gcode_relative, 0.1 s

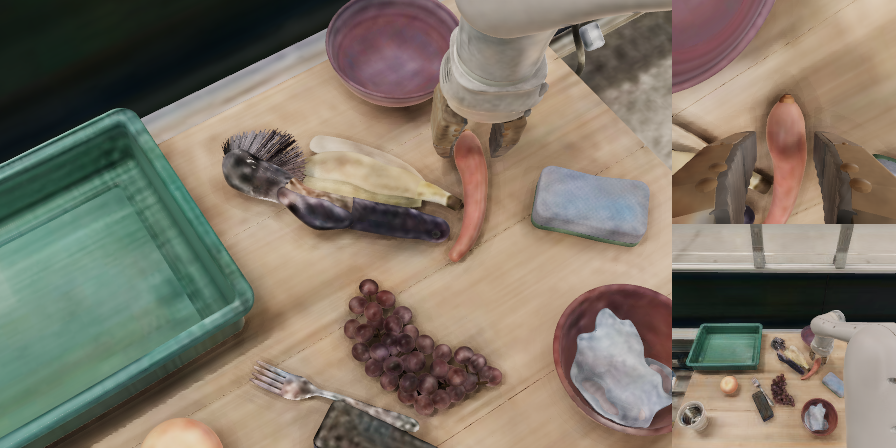R 649 -219 31, 1 0 -100, -58 -81 0, 61. Camera 331 208 786, 38 -30 -87, -61 -79 0

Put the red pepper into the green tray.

G91 G1 X1.2 Y-0.8 Z-4.7 A0.1 B-0.2 C-0.1 S60.0
